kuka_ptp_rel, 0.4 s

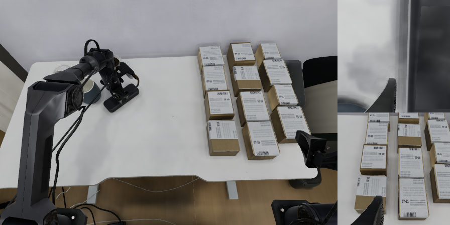R joints -1 17 -34 1 60 -1, 142 -296 395, 78 2 -63, 3 -100 1, 99. L joints -8 153 -118 1 59 40, 488 223 45, -1 0 -100, -76 -64 1, 86. Camera -1 3 770, 48 1 -88, -3 -100 -3

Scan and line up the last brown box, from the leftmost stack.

R: GRIP(99.7)
L: PTP_REL {A1 0.37, A2 -13.61, A3 18.14, A4 -0.88, A5 -6.01, A6 -5.14}
L: GRIP(85.8)
